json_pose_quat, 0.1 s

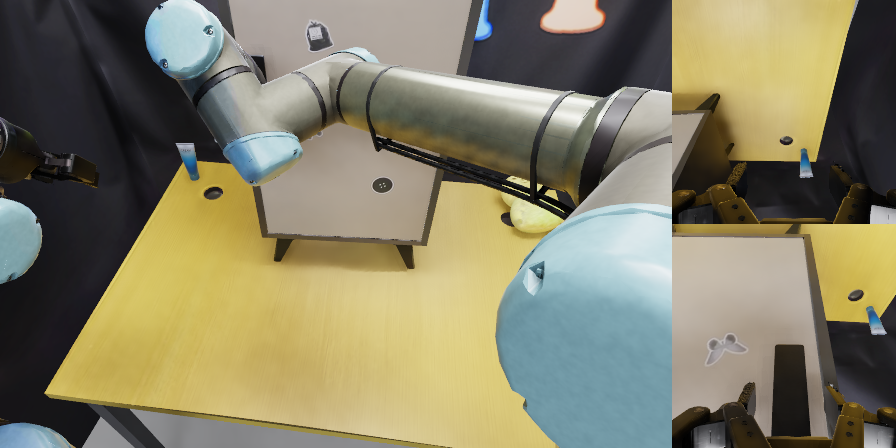R 541 139 514, 74 -5 -67, 6 100 -1, 60. L 398 422 464, 57 -5 -82, 9 100 0, 70. Camera -116 -4 908, 69 1 -73, 2 -100 0
{"right": {"position": [0.541, 0.139, 0.514], "rotation": [0.405, 0.026, 0.914, -0.014], "gripper": 0.060}, "left": {"position": [0.398, 0.422, 0.464], "rotation": [0.301, 0.042, 0.953, -0.015], "gripper": 0.070}}

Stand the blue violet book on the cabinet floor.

{"right": {"position": [0.533, 0.140, 0.521]}, "left": {"rotation": [0.302, 0.043, 0.952, -0.016]}}
